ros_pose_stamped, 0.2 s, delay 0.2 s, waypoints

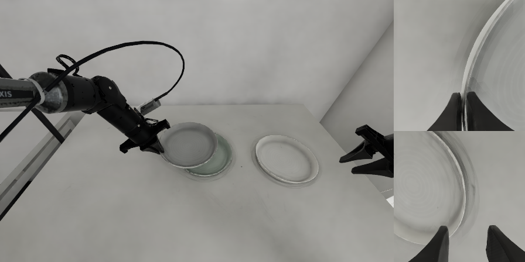R 300 -353 108, 27 29 -92, -65 -64 -40, 27. L 382 134 64, 11 -38 -92, 29 -87 39, 3. Camera 87 21 430, 71 0 -70, 0 -100 0
right_pose: {position: {x: 0.3000, y: -0.3530, z: 0.1083}, orientation: {x: -0.903, y: 0.378, z: -0.072, w: 0.192}}
right_gripper: {position: 0.0265}
left_pose: {position: {x: 0.3821, y: 0.1344, z: 0.0636}, orientation: {x: 0.967, y: 0.157, z: 0.024, w: 0.199}}
left_gripper: {position: 0.0025}

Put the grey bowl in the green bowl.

right_pose: {position: {x: 0.3005, y: -0.3533, z: 0.1080}, orientation: {x: -0.904, y: 0.377, z: -0.070, w: 0.192}}
right_gripper: {position: 0.0257}
left_pose: {position: {x: 0.3861, y: 0.0865, z: 0.0633}, orientation: {x: 0.971, y: 0.123, z: 0.020, w: 0.204}}
left_gripper: {position: 0.0000}
